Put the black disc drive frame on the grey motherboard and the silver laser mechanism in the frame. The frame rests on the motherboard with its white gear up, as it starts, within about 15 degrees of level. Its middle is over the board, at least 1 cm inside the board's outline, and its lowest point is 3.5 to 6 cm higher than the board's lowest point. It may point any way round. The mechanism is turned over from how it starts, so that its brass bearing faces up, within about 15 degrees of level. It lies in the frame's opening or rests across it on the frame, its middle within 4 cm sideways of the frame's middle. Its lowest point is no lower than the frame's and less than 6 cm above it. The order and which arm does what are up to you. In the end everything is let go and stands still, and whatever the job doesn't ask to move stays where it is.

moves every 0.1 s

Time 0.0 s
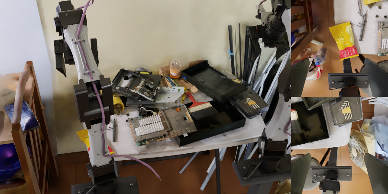C541 R610672503493590544599500517087 L442668476490587548599502517087

R488504502500497500475
R477509503501493501475
R458516506502488502486
R446518505502485502500
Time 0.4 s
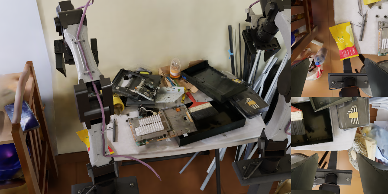C541 R601677506488590542596500528063 L442668476490587548599502517087

R437518504503483503500
R435518504503483503500
R434520504503484504500
R434522505502483504500
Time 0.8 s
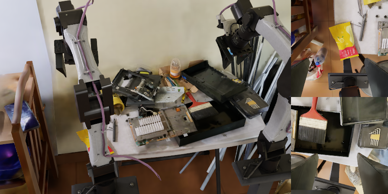C541 R580682508476587543588501548063 L442668476490587548599502517087

R434527506500483503500
R433529507499482502500
R432529506500482502500
R432528505500481503500
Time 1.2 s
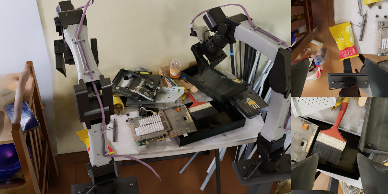C541 R555692513465585539574501567063 L442668476490587548599502517087

R433527504500481503500
R434526505500480503500
R435522506501481504500
R435516508503481505500
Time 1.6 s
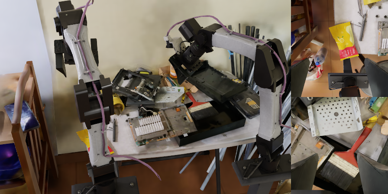C541 R534705514458586530560502580063 L442668476490587548599502517087

R437514508503483505500
R438514508503484505500
R441516507502485505500
R444516506502485505500
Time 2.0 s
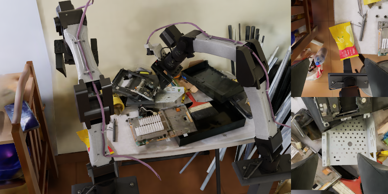C541 R516713517452584524547501588063 L442668476490587548599502517087

R452512505502488505500
R459508504502489505500
R473500502501493504500
R482494501501495504500
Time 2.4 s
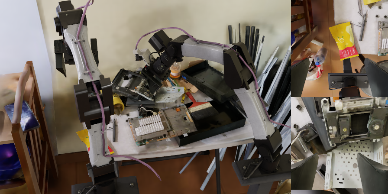C541 R507718518450584521539501592063 L442668476490587548599502517087

R488491500501497504500
R490492499500497504500
R490493499500498504500
R490493499500498503500
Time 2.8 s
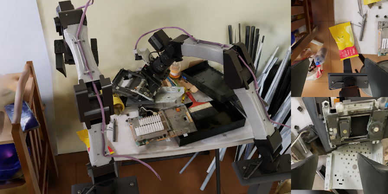C541 R506718519449583521538501592063 L442668476490587548599502517087

R491493499500498503500
R491493499500498503500
R492495498500498503500
R492495498500498503500
R492495498500498503500
R492495498500498503500
R492495498500498503500
R492495498500498503500
R492495498500498503500
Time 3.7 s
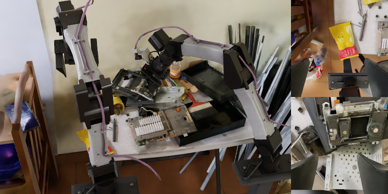C541 R506717519448583521538501592063 L442668476490587548599502517087

R492495498500498503500
R494496499
R496496500
R497496501
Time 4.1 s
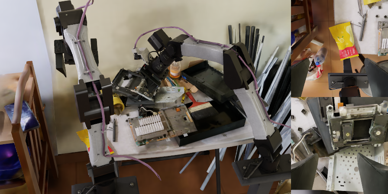C541 R504717518447582520537502593063 L442668476490587548599502517087

R497497501
R498497501
R498497501
R498497501
R498497501
R498497501
R493507504500498502500
R488517506499497504500
R487524506498496503500
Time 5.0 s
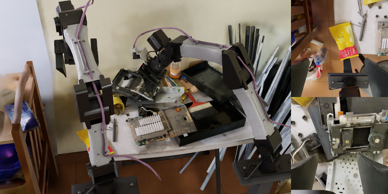C541 R501718520443580520535502594063 L442668476490587548599502517087

R490529505496496502500
R494527505496498501500
R494522505498498501500
R496519505
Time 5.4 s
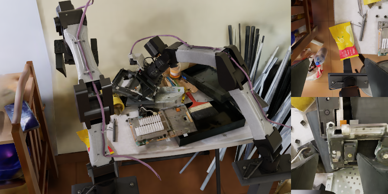C541 R497726520441579516532505595063 L442668476490587548599502517087

R497520506
R499516504
R501512503
R502506502
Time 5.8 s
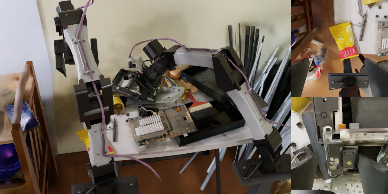C541 R496730521441579515531505595063 L442668476490587548599502517087

R502503503
R502502503
R502503503
R501502502
R502503503
R502503503
R502502503
R502503502
R502502502
R502503503
R502503503
R502502503
R502503502
R502503502
R502503502
R502503502
R502503503
R502503502
R502503502
R502503502
R502503502
R502503502
R502503502499500500460 L500500500500500500470
R502503502499500500460 L500500500500500500470
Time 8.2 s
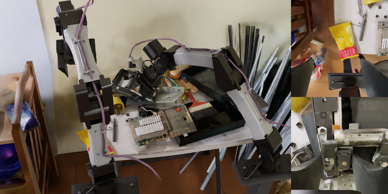C541 R496730521441579515531505595045 L442668476490587548599502517066

R501502501499500500460 L500500500500500500483
R501502501499501500460
R501502502499501500460
R501502501499501500460
R501502501
R501502501
R501502501
R501502502
R501493502500500501490
R500483502502500503490
R500465503504500506490
R500447503507501508490
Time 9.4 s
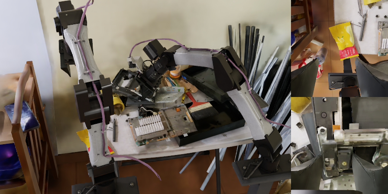C541 R496730521440579515531505595044 L442668476490587548599502517058

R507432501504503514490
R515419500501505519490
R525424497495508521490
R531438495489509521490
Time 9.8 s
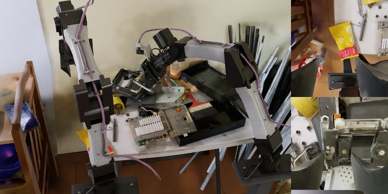C541 R501713523430569518534510593023 L442668476490587548599502517058

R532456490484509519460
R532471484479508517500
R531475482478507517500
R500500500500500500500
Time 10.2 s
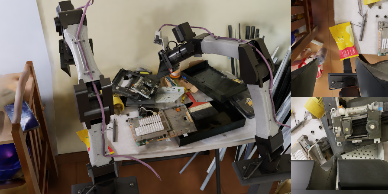C541 R511707523421560515540531586000 L442668476490587548599502517058

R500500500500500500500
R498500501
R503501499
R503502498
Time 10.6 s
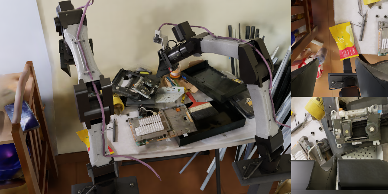C541 R509706523421560515539530587000 L442668476490587548599502517058

R503502497
R498509497502499494540
R493517497505498489540
R489524500509497484540
R484527500512495480523
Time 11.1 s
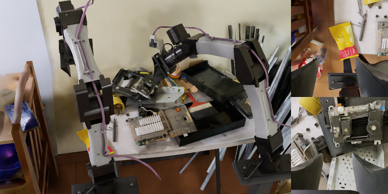C541 R507712522427567514539524589052 L442668476490587548599502517058

R486523502513496481516
R489518506514497483500
R496509508511499488500
R501503508508500493500
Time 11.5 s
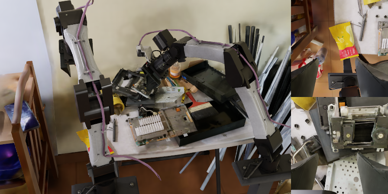C541 R503718521437576516536510593062 L442668476490587548599502517058

R503499507506501496500
R503498505504501497500
R502497503503501498500
R502497503502501498500
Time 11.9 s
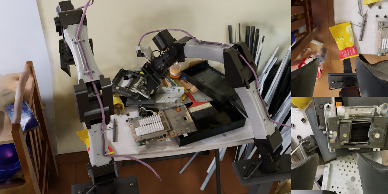C541 R503718522438576518536508593062 L442668476490587548599502517058

R501497502
R501497502
R502499502
R502500502
R502500501
R502500501
R502500501
R502500502
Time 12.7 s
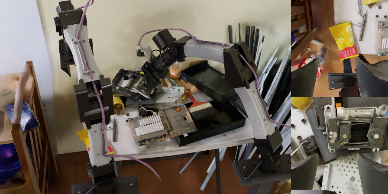C541 R503718522438576518536507593062 L442668476490587548599502517058

R502500502
R501499501
hold
hold
R496508501501501500500
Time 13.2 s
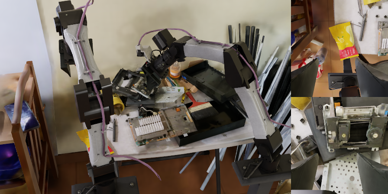C541 R503718523438576519537507593062 L442668476490587548599502517058

R490516501500501501500
R487523501
R489529498497500500500
R490527498
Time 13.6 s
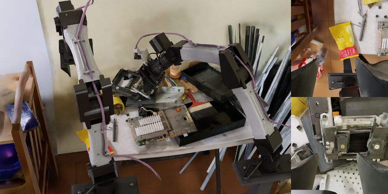C541 R499723525436575520536506593062 L442668476490587548599502517058

R492523498
R492521496
R491520496
R494515495
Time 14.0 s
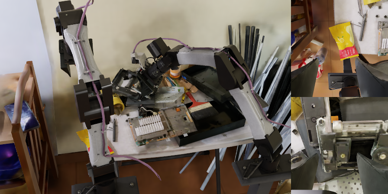C541 R496729525436575519536506593062 L442668476490587548599502517058

R497509496
R498504497
R499502498
R499502498
R499502497
R499502498
R499503497
R499502498
R499502497
R499502497
R499502497
R499502497
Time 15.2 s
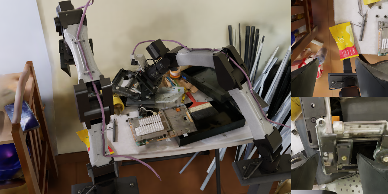C541 R496730525437575519536507593062 L442668476490587548599502517058

R499502497
R499503498
R500503498
R501503498
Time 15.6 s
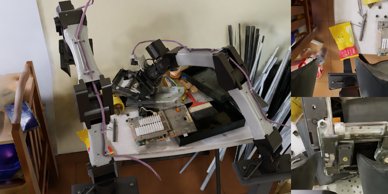C541 R496730524436575519536507593062 L442668476490587548599502517058

R501503498
R501503499
R501503499
R501503498
R501503499
R502503499
R501503499
R501503499
R501503499500500500460
R501503499500500500460
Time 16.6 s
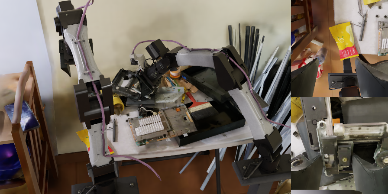C541 R495729525436574519537507593044 L442668476490587548599502517058

R502504498500501499460
R502504497499500499460
R502505497499500499460
R502504498499500499460
R502505497
R502504497
R502505497
R502504497
R502505497
R502505497
R502505497
R502505497
R502504497
R502504497
R502504497
R502504497
R502504498
R502504498
R502497498500500500490
R501490498501500501490
R501478499503500503490
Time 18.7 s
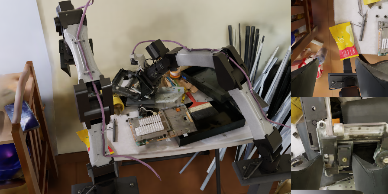C541 R495730525436574520537507593044 L442668476490587548599502517058

R501466499505500504490
R502451499506500507490
R501435500508501510490
R509425500504503515490
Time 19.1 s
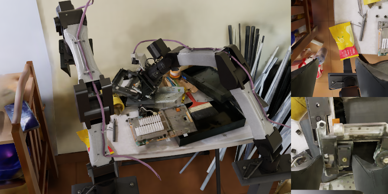C541 R496726523435573520537507592044 L442668476490587548599502517058

R517421499499506520490
R523430496493507522490
R529441498489508522490
R531451497486508521490
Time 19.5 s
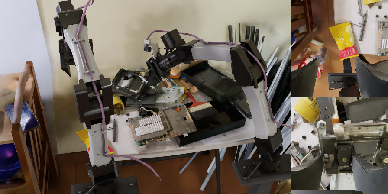C541 R504713522426563521543521588044 L442668476490587548599502517058

R530455493485507521490
R528453490485506522490
R528449489485506523490
R528447489485506523490 L506507509501494499500
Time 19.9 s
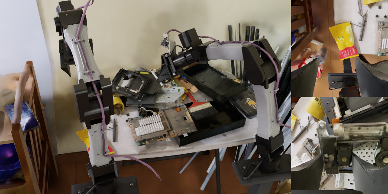C541 R514709520418554519547544577044 L442668476490587548598502517058

R528449488485505522490 L512514517502488499500
R529451488485505522490 L519522525502482498500
R529453488485505521490 L522525526502476497500
R530454487485505521490 L521526528502472496500
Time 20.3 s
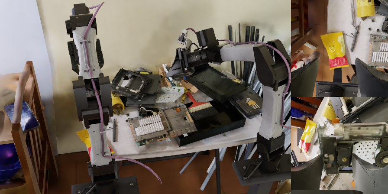C541 R523702518411542520544564563044 L449674485485586549596500529058

R530454487485505521490 L520529530502469496500
R531454486484505521490 L519531532502468497500
R531455486484505521490 L519532532502468497500
R532457485484504520490 L518531531502468497500
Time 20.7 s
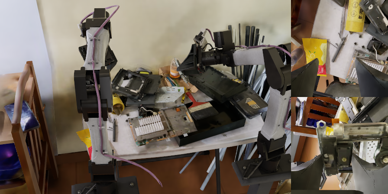C541 R533695517407528523536581546044 L457684496475586545585496553058

R532458485483504520490 L517530532503468498500
R532459485483504519490 L518529533504468498500
R532461484482504519490 L519526536506468499500
R533461484482504519490 L519521539508469499500
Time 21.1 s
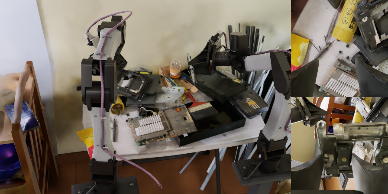C541 R543688514405514528522593529044 L464695506465587536567496574058

R533463485482504518490 L519520539509469499500
R533464485481505518490 L519521537508469499500
R533465486481505518490 L519522536508469499500
R529469487483504516490 L517519533508473499500
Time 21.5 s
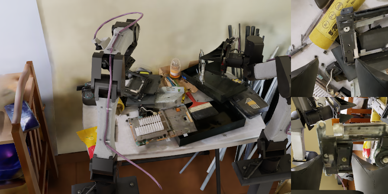C541 R553681512406502534507599512044 L472704517458586529544491589058

R525472489484503513490 L514516529507476500500
R516478491489501509490 L507507518506483500500
R509481493495500505490 L503502511505489501500
R505484495 L499498504504494502500
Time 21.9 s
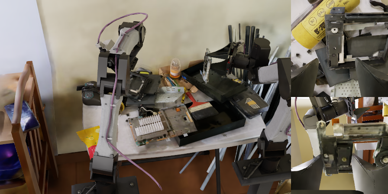C541 R557679510406499535498600497044 L475707523455585526529487595058

R505485496503500501490 L499497503503497502500
R505486497504500501490 L499499501501498502500
R505486497505501501490
R505486497505501500490
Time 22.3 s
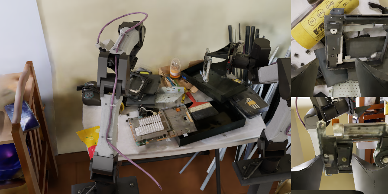C541 R557678510406499535497600496044 L475707523454585526528486595058

R505487497505501500490
R505486498506501500490
R505486498506501500490
R505486498506501500490
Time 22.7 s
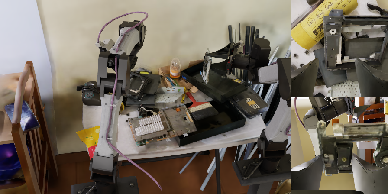C541 R557678510406499535497600495044 L475706523453584527527485595058

R505486498506501500490 L501502500
R505486498506501500490 L500502500
R505486498506501500490
R504488498505500500490
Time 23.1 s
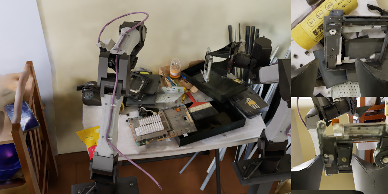C541 R557677509407498536497600497044 L475707523453584527527485595058

R502491499504500500490
R501494500
R501494501
R501494501
R501494501
R500494501
R500494501
R500495501
R500495501
R500495501
R500495501 L501511500497500501500
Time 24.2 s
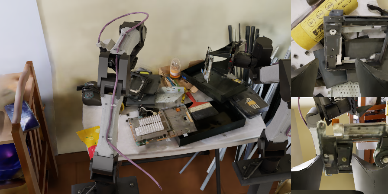C541 R558676509406498535497600498044 L475707523452584526527486595058

R500495501 L502521500495500502500
R500495501 L503531500492500503500
R500495501 L503534500491501504500
R500496501 L503530500493500504500
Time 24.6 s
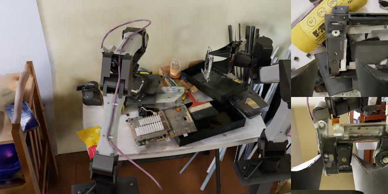C541 R558676509406498535497600498044 L476717523450585519528496596058

R500497501 L502525500495500503500
R500497501 L501518500497500503500
R500497501 L500517500497500502500
R500497502 L499518499497500502500
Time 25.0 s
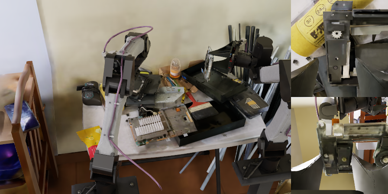C541 R558676509406498535497600499044 L476723523448584514529501596058

R500498502 L499520499496500502500
R500498502 L499515499497500502500
R500498502 L500510499
R500498502 L500504500
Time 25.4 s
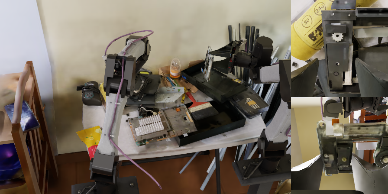C541 R558675509406497535497600499044 L476727523448584511529505596058

R500498502
hold
hold
hold
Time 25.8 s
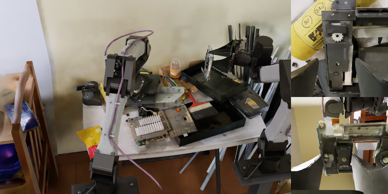C541 R558675509406497535497600500044 L476727523447584512529505596058

hold
hold
hold
hold
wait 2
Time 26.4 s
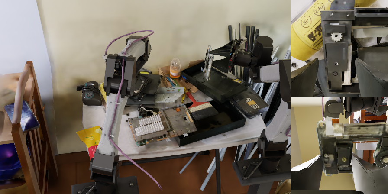C541 R558675509406497535497600500044 L476727523447584512529504596058

hold
L500502499500500500460
L500501499500500500460
L500500499500500500461
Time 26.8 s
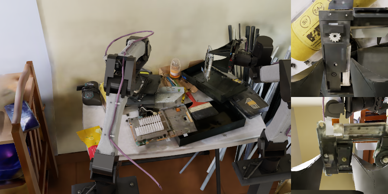C541 R558675509406497535497600500044 L476728523447584512529504596040

L499500498499500500461
L499500498499500500461
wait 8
L500491500502500499490
L500481501505500499490
L500468502508500498490
L500455501511500497490
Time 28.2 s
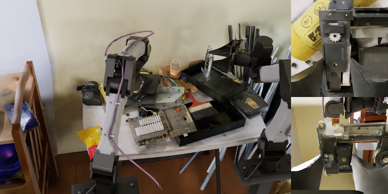C541 R558675509406497535497600500044 L476727523447584512528504596040

L504441497514504496490
L506431493516507495490
L512442485511514495490
L518460477505521496490
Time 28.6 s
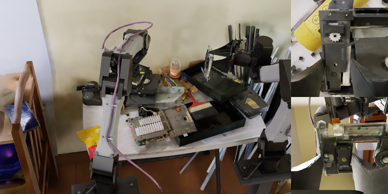C541 R558675509406497535497600500044 L477714519451583524534493594040

L521478471499525497490
L522485468496527498490
L522483469496527497490
L521480470498527497490
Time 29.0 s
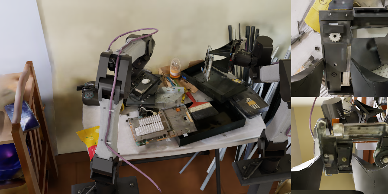C541 R558675509406497535497600500044 L482714508458586528556500583040

L521479470499527496490
L521480470498528497490
L522482470498528497490
L523483471498528496490
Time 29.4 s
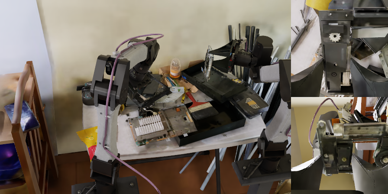C541 R558675509406497535497600500044 L488713498467589532575504566040

L523484469497528496490
L523485470498527496490
L524493468498527495490
L525500465499527495490
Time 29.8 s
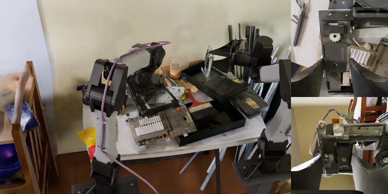C541 R558675509406497535497600500044 L494714487477591533589507544040

L524508466499523495490
L523513468500519495490
L519513476501514495490
L516511480501511495490
